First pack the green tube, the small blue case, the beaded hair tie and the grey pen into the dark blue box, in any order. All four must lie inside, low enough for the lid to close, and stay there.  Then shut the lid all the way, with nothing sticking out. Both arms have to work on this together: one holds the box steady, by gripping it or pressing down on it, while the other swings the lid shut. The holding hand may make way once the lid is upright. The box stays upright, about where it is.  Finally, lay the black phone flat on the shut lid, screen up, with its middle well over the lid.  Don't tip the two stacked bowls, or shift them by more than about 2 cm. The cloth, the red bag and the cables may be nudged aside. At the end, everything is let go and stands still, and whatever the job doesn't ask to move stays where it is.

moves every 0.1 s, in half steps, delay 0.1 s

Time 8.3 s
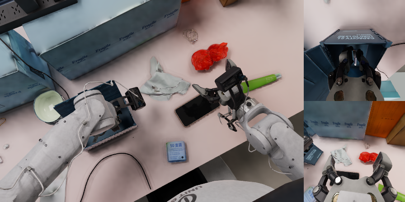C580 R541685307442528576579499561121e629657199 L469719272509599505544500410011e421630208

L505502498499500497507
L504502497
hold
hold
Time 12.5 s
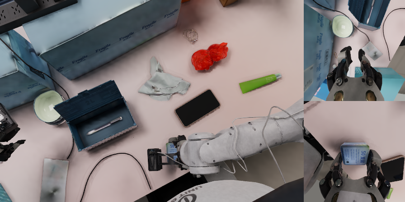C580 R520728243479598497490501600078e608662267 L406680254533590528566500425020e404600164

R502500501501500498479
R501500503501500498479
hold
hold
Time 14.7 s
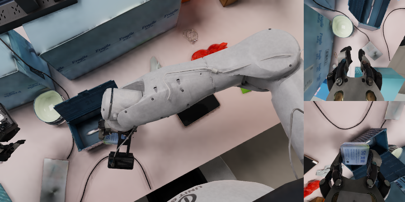C580 R469700258478595477403478502078e557621291 L406680254533590528566500425020e404600164

R456510565512408481490e341384403
R479510563514414478490e361414402
R498502562515434479490e395438419
R508494554514454480490e431458442
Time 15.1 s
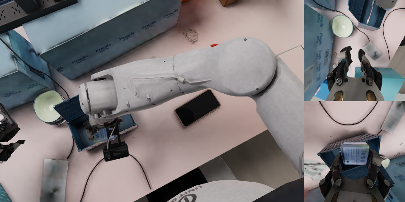C580 R460703261487595471407478470078e541609284 L406680254533590528566500425020e404600164

R507492539511478488490e465478467
R501498516506496496490
R502502501
hold
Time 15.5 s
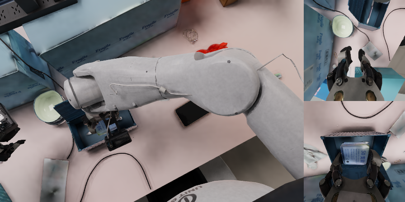C580 R461703267498597476411487456078e533605277 L406680254533590528566500425020e404600164

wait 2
R496526500
R493552501500502500490
R500574496
R502578496
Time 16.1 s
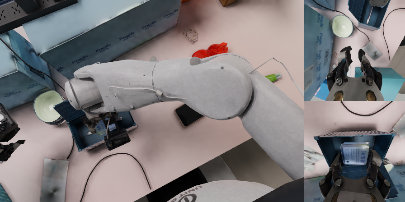C580 R460709267497597476411487456078e531609276 L406680254533590528566500425020e404600164

R502566496
R503554495
R503540495
R503532495
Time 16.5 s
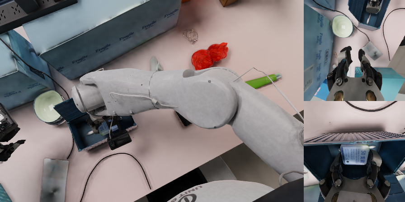C580 R460720267497597476411487457078e529618273 L406680254533590528566500425020e404600164

R502518496498500499514
R502510496498500499514
R502504496500500500511
R502504496
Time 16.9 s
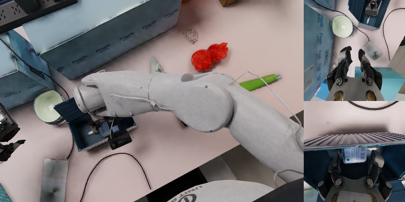C580 R460723267497597476411487457089e529621271 L406680254533590528566500425020e404600164

R502502496
hold
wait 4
R500466500
R500432500
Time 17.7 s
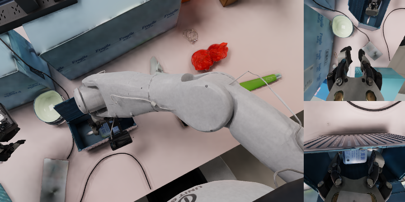C580 R461723266498597475411487457090e529620272 L406680254533590528566500425020e404600164

R495406506
R496402507
R518420518503492504500
R538438531504488506500
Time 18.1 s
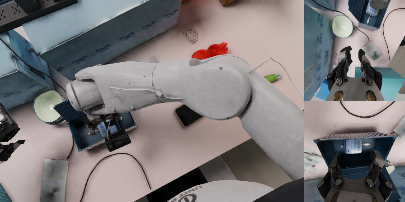C580 R461707266498597475411487456090e533608277 L406680254533590528566500425020e404600164

R576458557506490505493
R599468573508490506493
R613484587508494502490
R611494590509496500494
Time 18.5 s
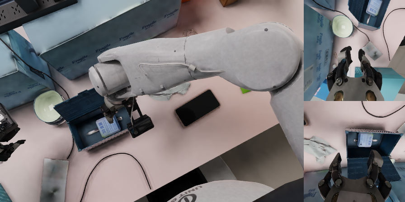C580 R477699278495598479416485449083e547596287 L406680254533590528566500425020e404600164

R605506594509498500492
R600512598507500499495
R596522603507500499494
R591526607508502497500
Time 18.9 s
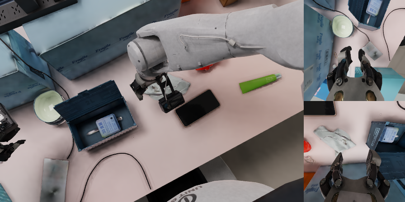C580 R498701297495599484417487446074e563591293 L406680254533590528566500425020e404600164

R589530611509502496500
R583534614509502496500e540530514
R583538614507504495500e533540515
R578540612506506496500
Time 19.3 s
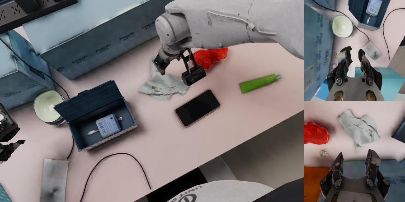C580 R515707320497599490417492445072e571595296 L406680254533590528566500425020e404600164

R576540615508504497500
R578542616509504496500
R577544609510504494500
R572546600509504496500
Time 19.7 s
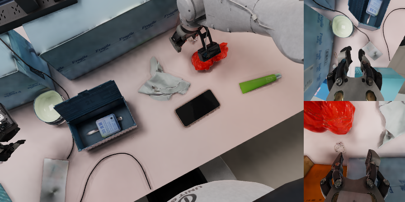C580 R529715343498600496416496446072e573605297 L406680254533590528566500425020e404600164

R549546563507504495500
R528544532505502494500
R507526508
R505510503
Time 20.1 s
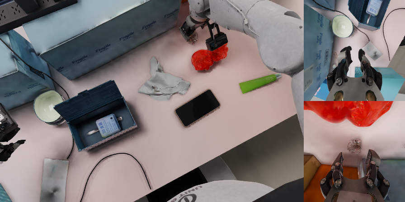C580 R537723355500600500415500448072e570616297 L406680254533590528566500425020e404600164

hold
hold
hold
R501514498
R501528498
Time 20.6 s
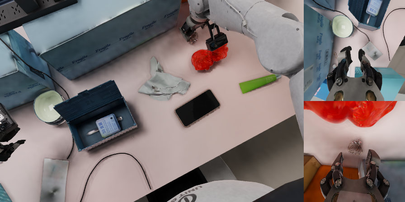C580 R538724355500600500415501448072e570618296 L406680254533590528566500425020e404600164

R502528496
R501520498
R498510499499502502460
R496504498499502502460
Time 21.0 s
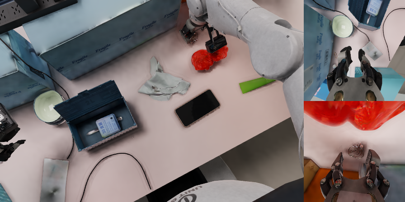C580 R538728355501600500415501447065e568622295 L406680254533590528566500425020e404600164

R498500499500500500460
R498500499500500500461
R498500499500500500473
R500502500500500500486
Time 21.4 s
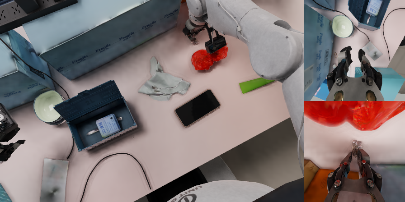C580 R538728355501600500415501448015e568622295 L406680254533590528566500425020e404600164

R500500500500500500486
R498500499500500500486
R498500499
R500500500
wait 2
R496476494499500502490
R492452489
R468432466499500506490
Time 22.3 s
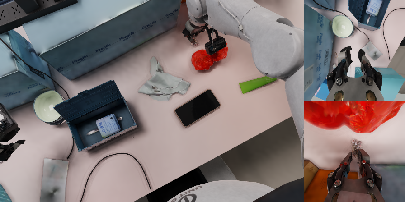C580 R537727353500600499415500448015e570619296 L406680254533590528566500425020e404600164

R446426439500498509490
R431428411497498510490
R426430404497498510490
R427432397497498510490
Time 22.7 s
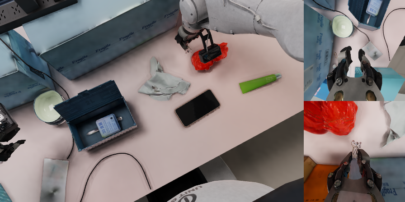C580 R527714339496600498415495448015e575602297 L406680254533590528566500425020e404600164

R427432397497498510490
R429434398497498510490e516462495
R428436400498498508490e512472495
R422440397495498509490
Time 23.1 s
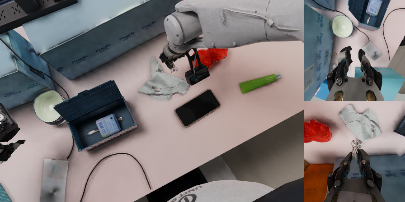C580 R513702317491599496415490448015e578592296 L406680254533590528566500425020e404600164

R418442397497498510490
R411454401498500508490
R405464400496500507490
R403482405497500505490
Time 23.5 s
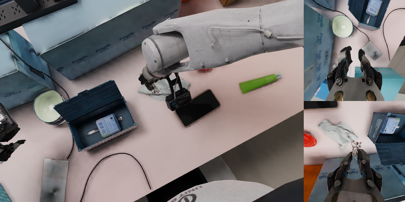C580 R496691296485599493415484449015e573589295 L406680254533590528566500425020e404600164

R404496411497500505490
R402512419497502505490
R400522424496506503490e404526469
R403538430496508500490e398530459
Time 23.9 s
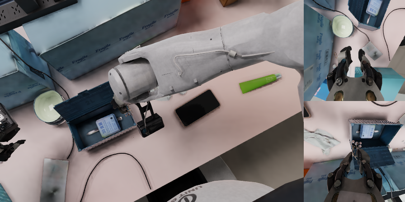C580 R476691278482598492415480451015e559594292 L406680254533590528566500425020e404600164

R408548442500506500490
R442554464500508500490
R468548479498506499490
R488526496e475502483
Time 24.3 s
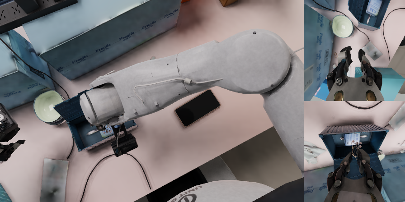C580 R461700268481598491413479456015e543601285 L406680254533590528566500425020e404600164

R497510501e486488488
R501498512
R500498509
R499498506
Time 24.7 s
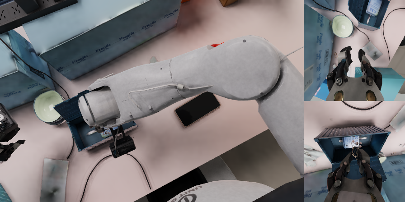C580 R460703267482598491412480457015e540602283 L406680254533590528566500425020e404600164

R499498506
R499498506
hold
hold
hold
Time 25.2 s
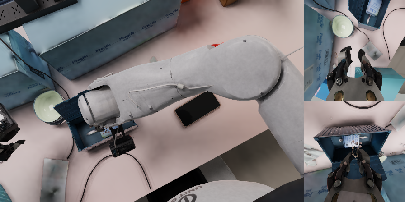C580 R460703267482598491412480457015e540602283 L406680254533590528566500425020e404600164

hold
R501528498
R502556496
R505568491
R504560493
R503544495e486520488
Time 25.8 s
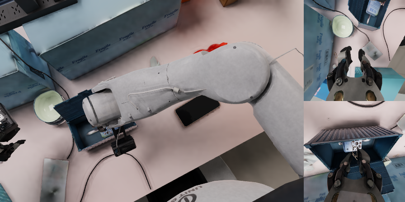C580 R460712267482598491412480457015e538607282 L406680254533590528566500425020e404600164

R502534496e488512489
R501518498501498498540
R502508496500500500540
R500504496500500500540
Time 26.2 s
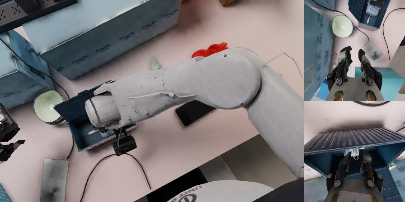C580 R460717268482598492412480456033e536610281 L406680254533590528566500425020e404600164

R501504494498500499529
R501502494498500499516
R501502494500500500507
R500502496
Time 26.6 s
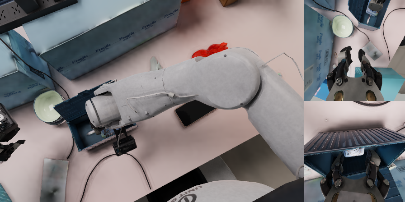C580 R460717267482598492412480457071e536610281 L406680254533590528566500425020e404600164

hold
hold
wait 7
R500468500
R500434500
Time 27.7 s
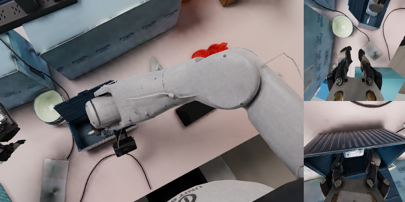C580 R461717266482598491412480457072e537609281 L406680254533590528566500425020e404600164

R503420508499510502500
R512428511499518502500
R553444520500530500494
R588456529498538499494e577442539
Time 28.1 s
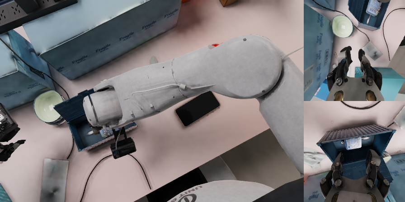C580 R464704267482598493408480466071e543601285 L406680254533590528566500425020e404600164

R617472535497538496490e589438537
R631482547503536495493
R637494543498536495490
R637500539496534494493
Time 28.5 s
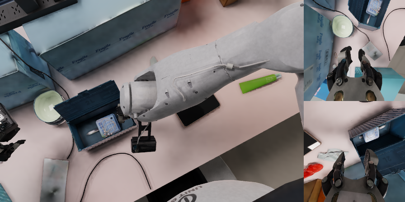C580 R487699274482598496402482494060e562592293 L406680254533590528566500425020e404600164

R636508541498532495490
R636512542497532496493
R636516541496534495491
R635518540496534495494
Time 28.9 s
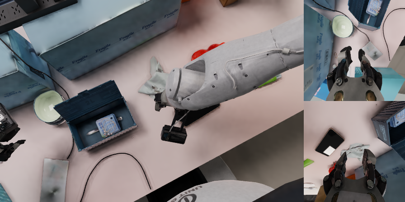C580 R515701282485599498403485518048e585590295 L406680254533590528566500425020e404600164

R634522542496534495494
R634524542496534495500
R632524541496532495500e633532456
R631524538495532497500e630538443
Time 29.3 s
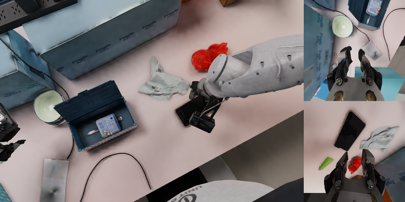C580 R542706291488599498409490540042e610592291 L406680254533590528566500425020e404600164

R629526537496536500500
R628526539496536500500
R628526541494534499500
R627524542496534500500
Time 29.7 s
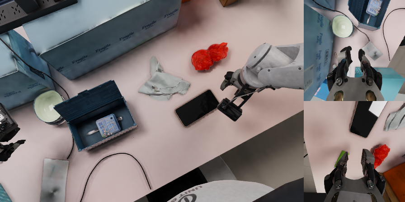C580 R570711298490599497420494560041e634602277 L406680254533590528566500425020e404600164

R623526545497540501500
R561512525497526505500
R599516526494528499500e522500462
R637526527488540496500
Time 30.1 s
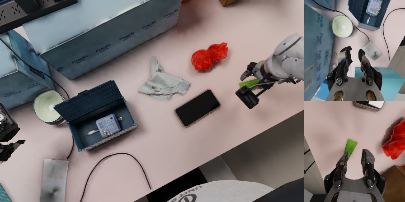C580 R586714305488599497433494574041e646614261 L406680254533590528566500425020e404600164

R663532536488554496500e517490466
R608530522491542495500
R536522505494526499500
R508510502498510499500
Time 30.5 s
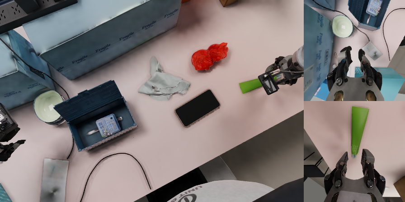C580 R608719310487599494457500590041e649613257 L406680254533590528566500425020e404600164

R505506498
hold
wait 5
R500514500
R498526499
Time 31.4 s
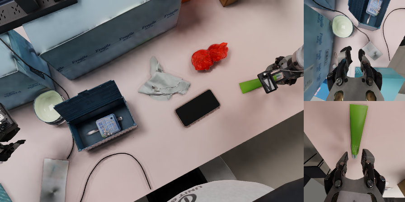C580 R609721311488599494459501591041e648613258 L406680254533590528566500425020e404600164

R496528495500498500500
R496524495
R497518496
R497514496
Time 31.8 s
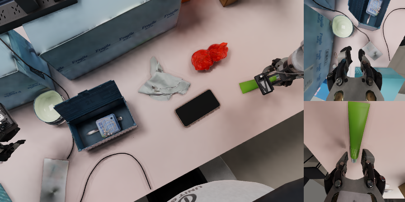C580 R608726311488599495459500591041e647613261 L406680254533590528566500425020e404600164

R496514498
R497514496
R497508496497500501460
R499502497497500501460
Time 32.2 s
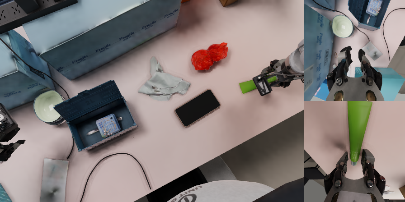C580 R608728310488599494459500591035e646614262 L406680254533590528566500425020e404600164

R498500499499500502473
R498500499499500502476
R498500499500500500478
R498500499500500500478
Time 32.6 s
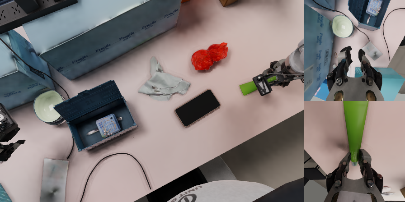C580 R608729310488599494459501591023e645614263 L406680254533590528566500425020e404600164

R496500498500500500478
hold
hold
hold
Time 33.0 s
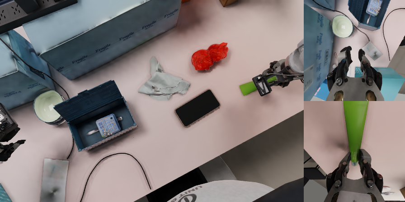C580 R608729310488599494459501591023e646614262 L406680254533590528566500425020e404600164

hold
R494480499
R490458497
R449442494
R412438487504498502490
R382442476503496504490
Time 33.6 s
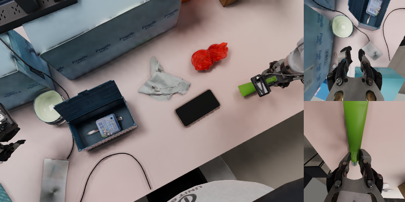C580 R602721307489599493459502591023e647613260 L406680254533590528566500425020e404600164

R375448472
R370454469
R370458469
R368464468502494501490
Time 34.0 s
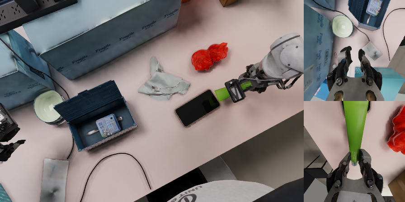C580 R577712300489599493460502591023e643613267 L406680254533590528566500425020e404600164

R366468467502494501490
R367470466e428526571
R367472466e419534566
R364482458
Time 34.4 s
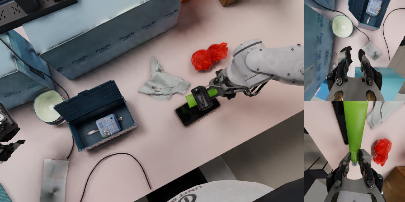C580 R551705294489599494458500591023e629616281 L406680254533590528566500425020e404600164

R365482460
R368482464
R366484463
R367486466
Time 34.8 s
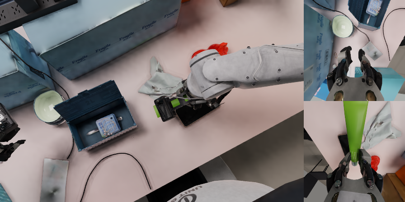C580 R524702286489599494458501591023e606620293 L406680254533590528566500425020e404600164

R370488465500496500490
R370492465
R368494464
R366496463
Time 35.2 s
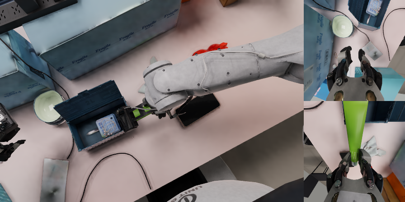C580 R497701278489599494457501590023e579623296 L406680254533590528566500425020e404600164

R364498462
R379502465499498502490
R392506469e397492456
R430516482e432488470
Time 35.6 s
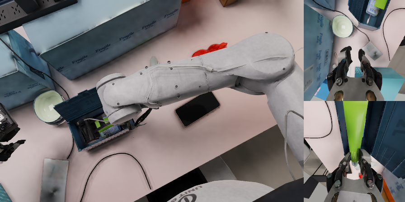C580 R471701270489599493456502590023e555625290 L406680254533590528566500425020e404600164

R464520495
R489512503
R496502500
R498500504
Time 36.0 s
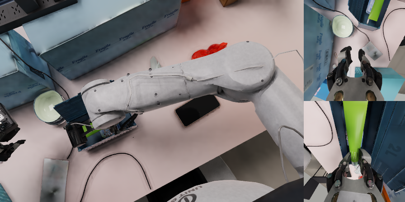C580 R465704268489599493456501590023e547624286 L406680254533590528566500425020e404600164

hold
hold
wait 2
R498524499
R496550500501500503490
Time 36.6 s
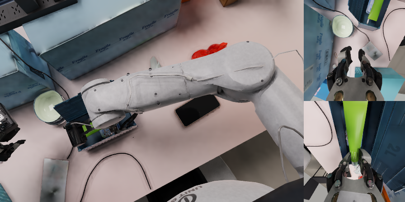C580 R464705269488599493456501590023e547625286 L406680254533590528566500425020e404600164

R501556498
R505546498
R503534499
R503528499
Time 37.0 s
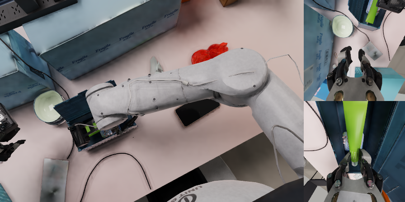C580 R464714269487599494456500590023e546628284 L406680254533590528566500425020e404600164

R501514498501500498515
R501506498501500498515
R500502500500500500512
hold
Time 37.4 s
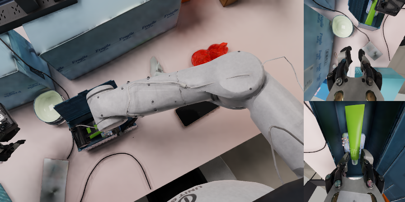C580 R464717268488599494455500590035e545630283 L406680254533590528566500425020e404600164

hold
hold
hold
R502470501 L525496526503506499506
R500440500 L548492551505514498506
